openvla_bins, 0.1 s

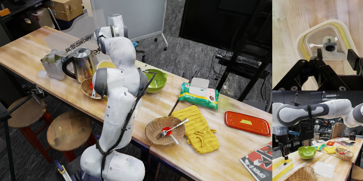R -99 -173 1211, 6 73 68, -68 53 -51, 51. Camera 860, 0 -69 -73

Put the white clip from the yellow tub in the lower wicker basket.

128 134 135 128 128 128 144
